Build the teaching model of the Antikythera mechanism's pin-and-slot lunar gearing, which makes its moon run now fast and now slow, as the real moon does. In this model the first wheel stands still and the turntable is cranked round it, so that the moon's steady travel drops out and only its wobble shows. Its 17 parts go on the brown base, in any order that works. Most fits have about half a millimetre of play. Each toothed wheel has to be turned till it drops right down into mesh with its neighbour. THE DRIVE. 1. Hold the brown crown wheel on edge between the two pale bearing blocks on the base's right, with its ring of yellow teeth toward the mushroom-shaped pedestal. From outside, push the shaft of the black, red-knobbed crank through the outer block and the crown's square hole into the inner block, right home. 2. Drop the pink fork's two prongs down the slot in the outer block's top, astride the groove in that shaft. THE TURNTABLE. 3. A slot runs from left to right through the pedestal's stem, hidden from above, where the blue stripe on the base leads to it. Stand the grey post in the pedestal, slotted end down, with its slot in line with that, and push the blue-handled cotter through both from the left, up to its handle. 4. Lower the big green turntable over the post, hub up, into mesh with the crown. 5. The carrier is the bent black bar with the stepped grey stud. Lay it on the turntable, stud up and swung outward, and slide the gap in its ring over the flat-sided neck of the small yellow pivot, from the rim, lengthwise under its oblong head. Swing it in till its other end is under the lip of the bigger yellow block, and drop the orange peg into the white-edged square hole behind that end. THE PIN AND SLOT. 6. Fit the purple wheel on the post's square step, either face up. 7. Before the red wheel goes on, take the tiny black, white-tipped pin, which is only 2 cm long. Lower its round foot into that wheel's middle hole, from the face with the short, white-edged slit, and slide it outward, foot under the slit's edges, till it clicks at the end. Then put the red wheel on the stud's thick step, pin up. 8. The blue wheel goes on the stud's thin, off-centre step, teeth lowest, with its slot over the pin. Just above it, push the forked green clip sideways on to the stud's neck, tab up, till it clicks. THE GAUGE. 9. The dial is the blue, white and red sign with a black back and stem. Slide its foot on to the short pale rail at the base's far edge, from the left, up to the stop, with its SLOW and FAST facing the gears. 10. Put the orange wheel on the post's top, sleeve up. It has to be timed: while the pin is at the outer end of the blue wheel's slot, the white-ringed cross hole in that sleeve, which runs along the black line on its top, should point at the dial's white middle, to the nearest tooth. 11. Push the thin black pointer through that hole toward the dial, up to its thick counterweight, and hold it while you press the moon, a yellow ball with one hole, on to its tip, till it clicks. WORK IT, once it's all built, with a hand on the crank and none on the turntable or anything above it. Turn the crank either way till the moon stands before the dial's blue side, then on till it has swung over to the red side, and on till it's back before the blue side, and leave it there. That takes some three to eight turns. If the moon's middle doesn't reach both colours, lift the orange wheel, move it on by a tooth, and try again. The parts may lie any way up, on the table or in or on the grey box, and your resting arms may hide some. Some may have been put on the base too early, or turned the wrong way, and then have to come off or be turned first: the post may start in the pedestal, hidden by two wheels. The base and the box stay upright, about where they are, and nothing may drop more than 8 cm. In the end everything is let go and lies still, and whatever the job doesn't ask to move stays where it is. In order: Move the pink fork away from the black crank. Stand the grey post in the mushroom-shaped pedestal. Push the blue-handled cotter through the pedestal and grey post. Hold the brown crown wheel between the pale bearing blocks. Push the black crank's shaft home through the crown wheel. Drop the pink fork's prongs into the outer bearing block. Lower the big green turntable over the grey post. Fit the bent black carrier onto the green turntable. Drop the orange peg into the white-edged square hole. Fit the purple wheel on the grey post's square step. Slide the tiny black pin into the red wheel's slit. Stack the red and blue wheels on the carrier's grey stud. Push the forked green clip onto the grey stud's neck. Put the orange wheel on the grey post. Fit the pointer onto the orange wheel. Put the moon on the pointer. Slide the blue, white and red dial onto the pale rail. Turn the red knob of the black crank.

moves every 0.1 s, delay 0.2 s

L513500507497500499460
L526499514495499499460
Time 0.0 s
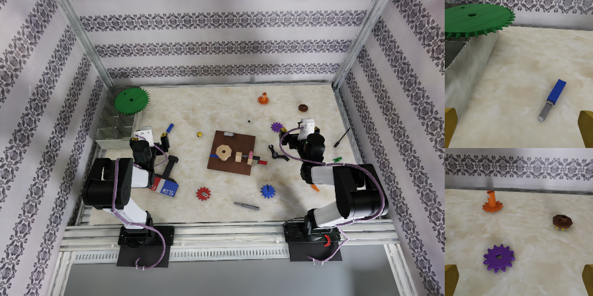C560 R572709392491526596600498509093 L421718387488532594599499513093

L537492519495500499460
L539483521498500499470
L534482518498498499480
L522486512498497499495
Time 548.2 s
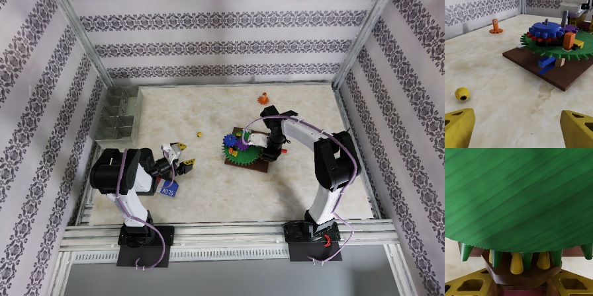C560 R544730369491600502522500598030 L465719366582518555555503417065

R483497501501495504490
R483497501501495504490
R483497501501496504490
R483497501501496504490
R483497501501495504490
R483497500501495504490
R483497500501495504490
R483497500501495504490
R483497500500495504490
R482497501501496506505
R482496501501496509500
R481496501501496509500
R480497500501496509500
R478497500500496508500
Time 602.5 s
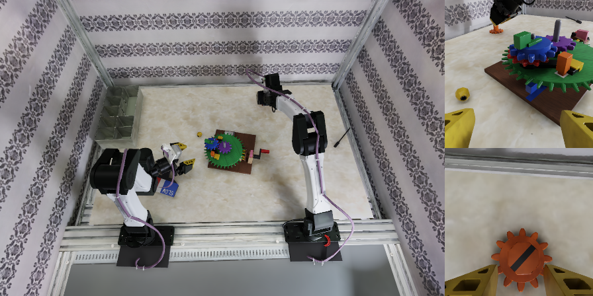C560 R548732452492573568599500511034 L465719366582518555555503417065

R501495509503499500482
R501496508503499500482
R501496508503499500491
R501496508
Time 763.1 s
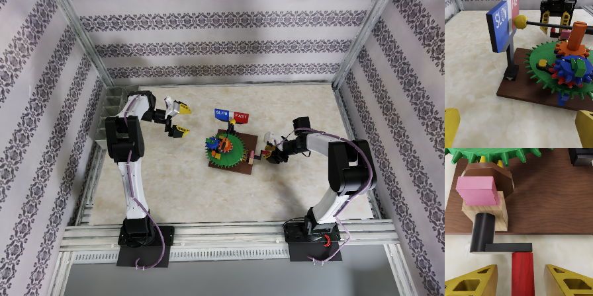C560 R541729371428567515521500598034 L464707397595531499499501400089

L500504500
R500500500500500500495 L500504500
R500499500500500500495 L500504500
R500500500500500500495 L500504500
R500500500500500500495 L500504500
R500500500500500500495 L500504500
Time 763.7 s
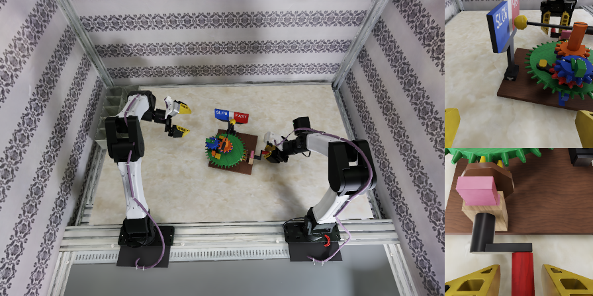C560 R541729371428567515521500598029 L464707397595531499499501400089

R500499500500500500495 L500503500
R500500500500500500495 L500502500
R500500500500500500495
R500500500500500500495
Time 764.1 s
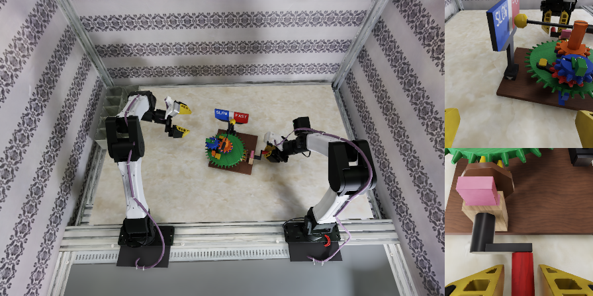C560 R541729371428567515521500598022 L464707397595531499499500400089

R500500500500500500495
R500500500500500500495
R500500500500500500495
R500500500500500500495
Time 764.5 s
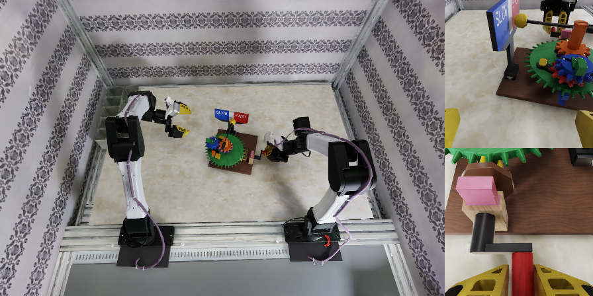C560 R541729371428567515521500598016 L464707397595531499499500400089

R500500500500500500495
R500500500500500500495
R500500500500500500508
hold
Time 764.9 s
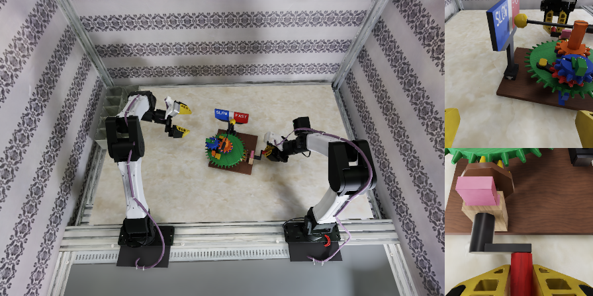C560 R541729371428567515521500598015 L464707397595531499499500400089

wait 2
R501502500
R502505500
R500511498
R499516495
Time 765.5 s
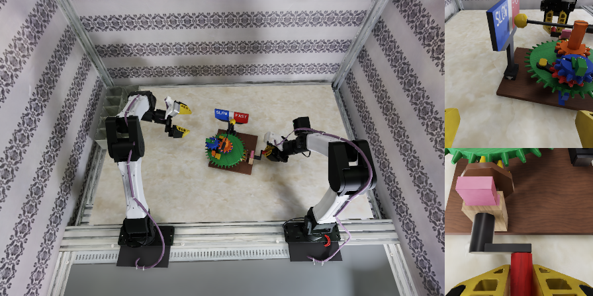C560 R541729371428567515521500598015 L464707397595531499499500400089

R498518491
R497518488
R496514484
R495511481
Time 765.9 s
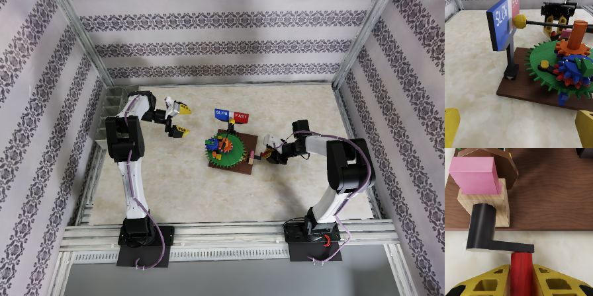C560 R541734369428567516521499598015 L464707397595531499499500400089

R495505480
R496498482
R496494479
R496490479
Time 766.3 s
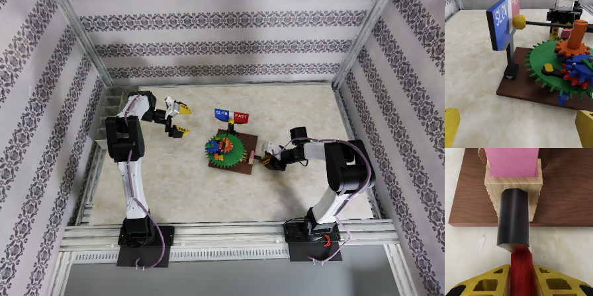C560 R539737363427567514520501598015 L464707397595531499499500400089

R497486482
R497483485
R498479489
R499476492
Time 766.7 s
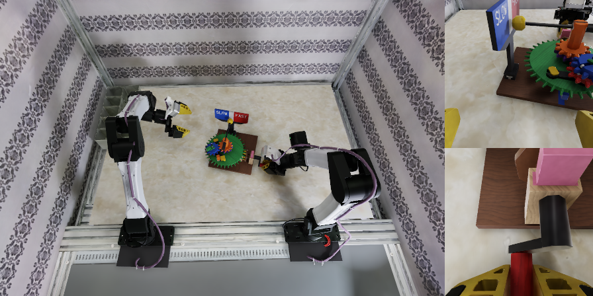C560 R538734358428568515520500598015 L464707397595531499499500400089

R501474498
R502473503
R503472510
R504473513
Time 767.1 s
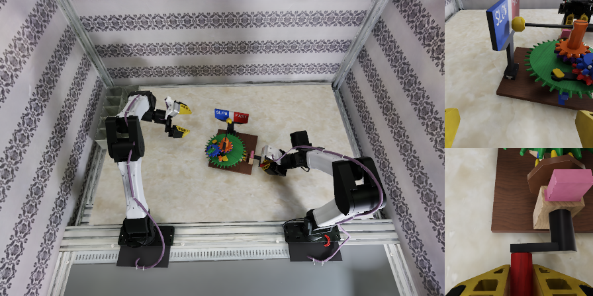C560 R538729356428568513520502598015 L464707397595531499499500400089

R504475516503500502500
R504478517505500502500
R505482519506500502500
R505485518505500502500
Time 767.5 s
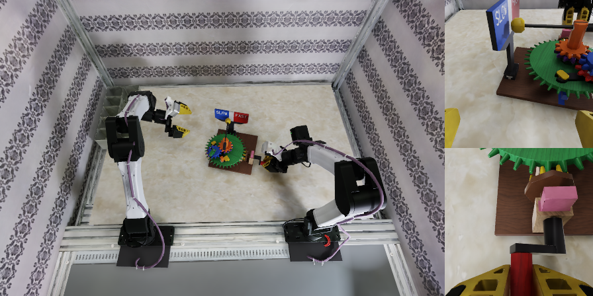C560 R538725358428569511520505598015 L464707397595531499499500400089

R505488519505500502500
R505490520505501501500
R504491519507501501500
R505491519508501500500
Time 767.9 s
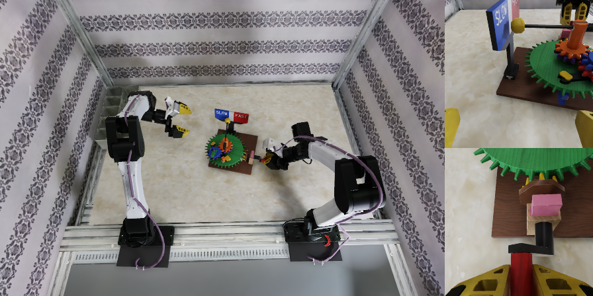C560 R538724359427568509520507598015 L464707397595531499499500400089

R505491519509501500500
R505491519509501500500
R505491519508501500500
R505491519508501500500
R504492517508501500500
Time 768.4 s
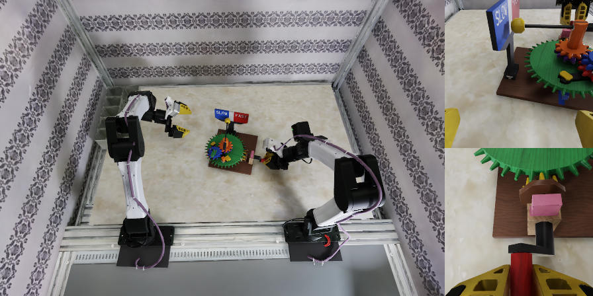C560 R538723359427568509519507598015 L464707397595531499499500400089

R503495512506501500500
R500499502
R499499497
R499499496
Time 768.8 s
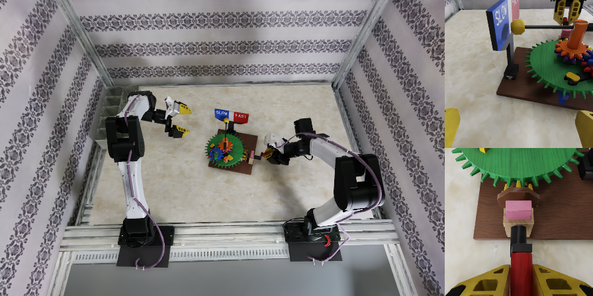C560 R540722365428567516521499598015 L464707397595531499499500400089

R499499496
R499499497
R499500497
R499499497
R499499497
R499499497
R499499497
R500500501
R501500505
R502504514
R504509521
R504517520
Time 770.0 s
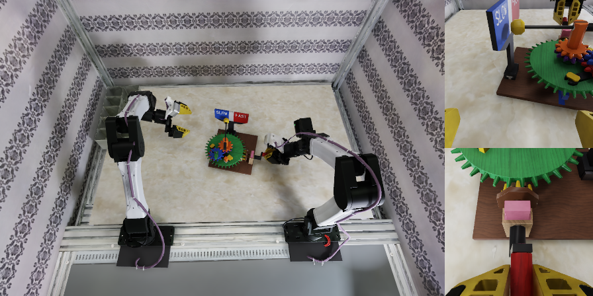C560 R540722367428567515521501598015 L464707397595531499499500400089

R504522516
R500527508
R498531501501498499500
R496530491
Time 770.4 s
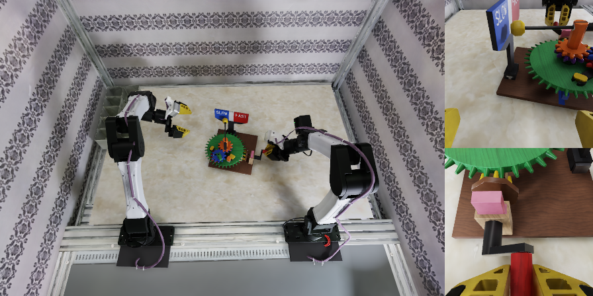C560 R541727371427567514521502598015 L464707397595531499499500400089

R495530483
R494525475
R492520468
R491509463
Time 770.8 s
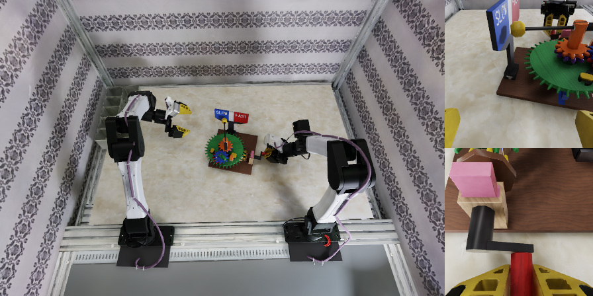C560 R541733370427566517521498598015 L464707397595531499499500400089

R491496463
R493484474
R495478480
R498473491
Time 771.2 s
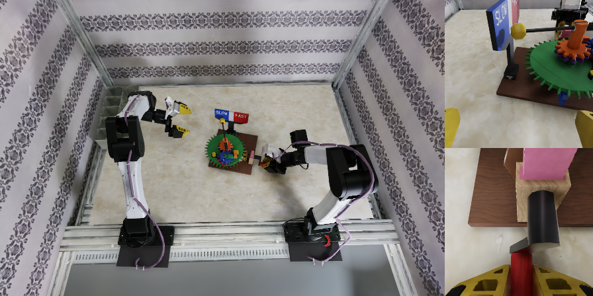C560 R538734359427567513520502598015 L464707397595531499499500400089

R501471498502501499500
R503473508
R504475514
R505483520
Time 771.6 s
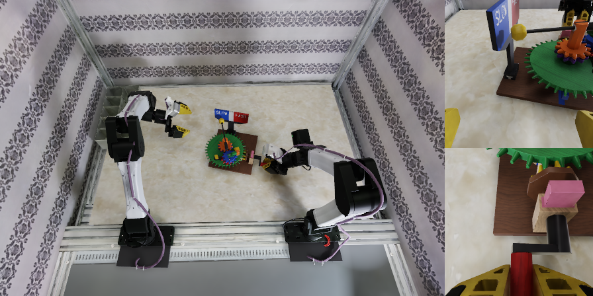C560 R538725358427566514520501598015 L464707397595531499499500400089

R506489525
R506501523
R506507524
R505515521
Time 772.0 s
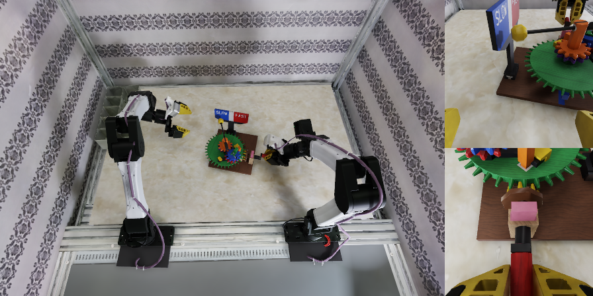C560 R539722365428567515521500598015 L464707397595531499499500400089

R504520518
R502525510
R500530504
R497530494
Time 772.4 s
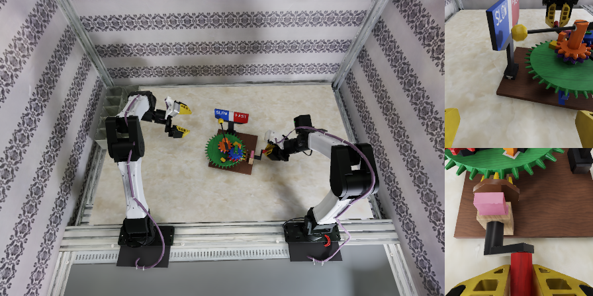C560 R541726371427567514521502598015 L464707397595531499499500400089

R495531486
R493526477
R493522471
R491512465497499499500
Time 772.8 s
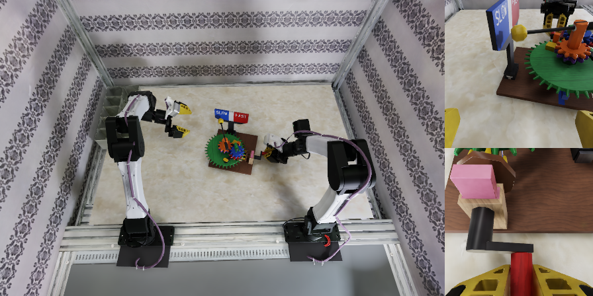C560 R541734370427566518521497598015 L464707397595531499499500400089

R490502462496499499500
R492487469
R494479476
R496474486
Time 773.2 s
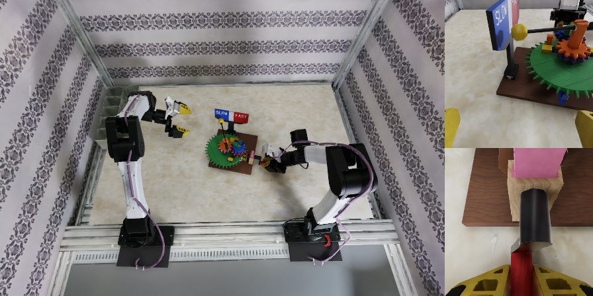C560 R539735360427567514520501598015 L464707397595531499499500400089

R499472495
R502473505
R504475512
R505480518
